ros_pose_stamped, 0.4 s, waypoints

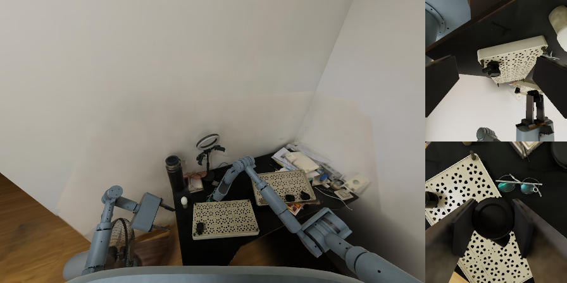R 500 -17 158, 17 29 -94, 89 -45 3, 40. L 379 234 123, 5 -71 -71, 98 -9 15, 87. Base. Camera 22 0 875, 82 1 -57, 0 -100 -1
right_pose: {position: {x: 0.4997, y: -0.0168, z: 0.1579}, orientation: {x: -0.838, y: -0.519, z: -0.152, w: 0.076}}
right_gripper: {position: 0.0396}
left_pose: {position: {x: 0.3795, y: 0.2342, z: 0.1234}, orientation: {x: 0.702, y: 0.600, z: -0.230, w: 0.307}}
left_gripper: {position: 0.0874}
base: {forward: 0.0000, left: 0.0000, turn_left: 0.000}

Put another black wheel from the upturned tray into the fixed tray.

right_pose: {position: {x: 0.5154, y: -0.1599, z: 0.1932}, orientation: {x: -0.895, y: -0.404, z: -0.182, w: 0.041}}
right_gripper: {position: 0.0000}
left_pose: {position: {x: 0.3796, y: 0.2340, z: 0.1234}, orientation: {x: 0.702, y: 0.600, z: -0.231, w: 0.307}}
